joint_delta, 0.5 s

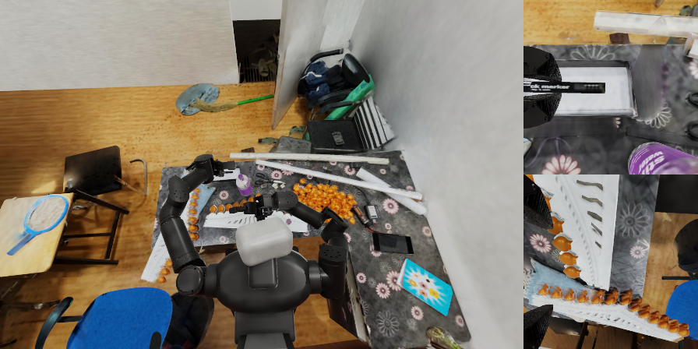R joints -38 -25 58 -109 46 -32 62, 314 134 192, 4 66 -75, -12 75 65, 92. L joints 91 150 55 -62 39 21 -36, 611 237 79, 24 -12 -96, -97 -2 -24, 13. Camera 33 2 1349, 40 -1 -92, -4 -100 0

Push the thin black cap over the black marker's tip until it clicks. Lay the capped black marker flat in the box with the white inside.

L515524498551485462483487
